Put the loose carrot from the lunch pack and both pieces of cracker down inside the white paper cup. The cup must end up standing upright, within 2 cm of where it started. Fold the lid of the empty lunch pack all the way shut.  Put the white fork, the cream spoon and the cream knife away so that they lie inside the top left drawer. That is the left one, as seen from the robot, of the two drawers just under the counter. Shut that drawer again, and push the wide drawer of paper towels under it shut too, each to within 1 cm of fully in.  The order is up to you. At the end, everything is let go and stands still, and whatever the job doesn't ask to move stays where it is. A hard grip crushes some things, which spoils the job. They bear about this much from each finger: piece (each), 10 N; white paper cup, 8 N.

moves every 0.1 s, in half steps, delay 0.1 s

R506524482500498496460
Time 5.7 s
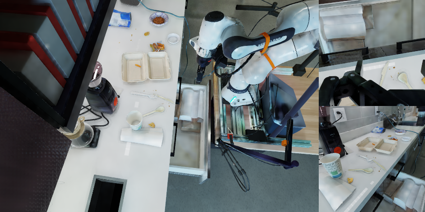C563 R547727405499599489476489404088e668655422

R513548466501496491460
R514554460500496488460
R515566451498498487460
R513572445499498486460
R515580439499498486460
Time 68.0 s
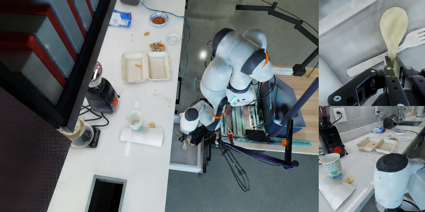C563 R536824354501600499441499420010e572660389

R492524498
R492518498
R492512498
R493508496
R493506496
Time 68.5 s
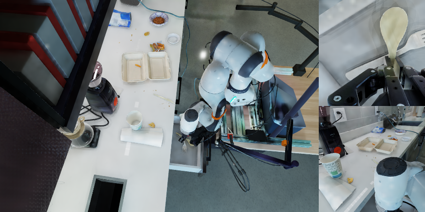C563 R536827354501600499441499420010e571662387

R495504497
R497504498
hold
hold
hold
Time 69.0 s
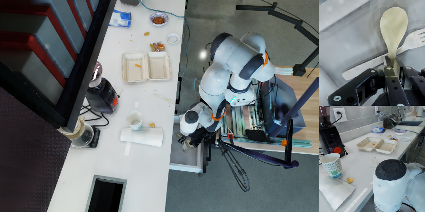C563 R535827354499600500440500420010e571662386

hold
hold
hold
hold
hold
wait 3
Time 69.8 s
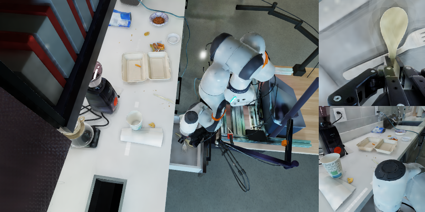C563 R535828354500600500440500420010e571662386

R502498501498500499517
R502498501498500499517
R502498501498500499517
R502498501498500499508
hold
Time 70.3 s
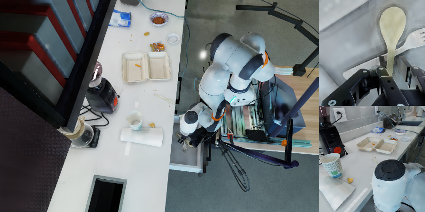C563 R535827354500600500440500420027e571662386

hold
hold
hold
hold
hold
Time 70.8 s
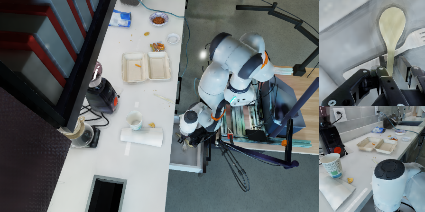C563 R535827354500600500440500420027e571662387

hold
R502464501
R502428501
R503386502
R504354505
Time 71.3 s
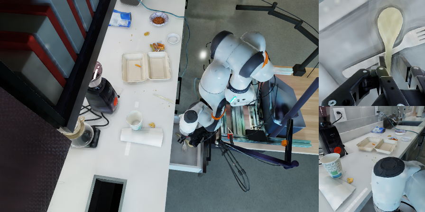C563 R535822353500600500441500420027e575658390

R507334508
R512328512
R516330512
R520334509
R507346523
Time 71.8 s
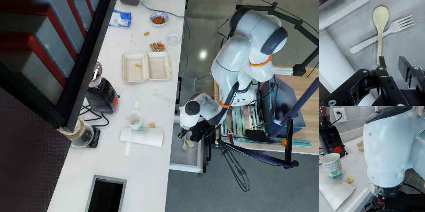C563 R533793353500600501441501419027e592644405

R496356539498500499500
R479396560497496498500
R468434571497494498500
R462466577495494497500
R457484577497494498500
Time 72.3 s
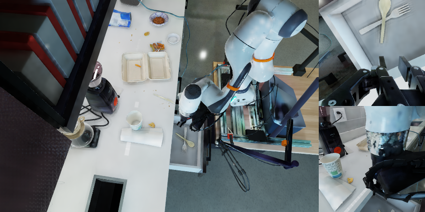C563 R528773364499600502444501417027e606638417

R454492575497494498500
R453492572497494498500
R467492548
R465490549497494498500
R458486552498492499500
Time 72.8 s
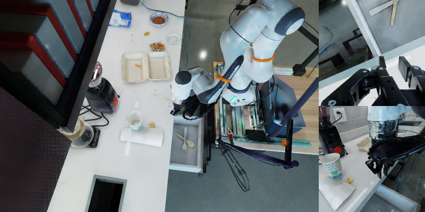C563 R521773377500600501447501415027e606638421

R449484563498492499500
R457486546
R452486551498496499500
R448486553500494500500
R444486560500494500500
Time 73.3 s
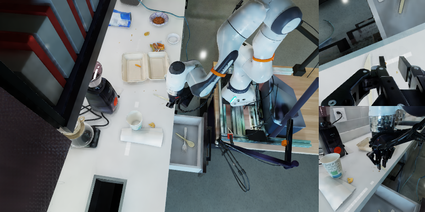C563 R514771389500600500451500413027e606638423

R450490550
R454494543501494498500
R456498535
R459500531
R460502530501496498500
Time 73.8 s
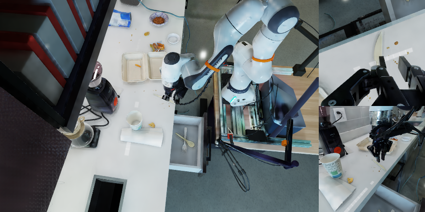C563 R508768399500600499454499411027e605638424

R463502524
R466504519
R468504516
R469504514
R470504512501498498500
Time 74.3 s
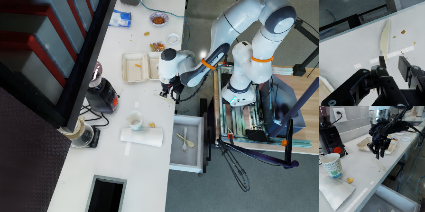C563 R505768403499600500455499411027e603638424

R471504513
R474504508
R476504505
R478504501
R479504500
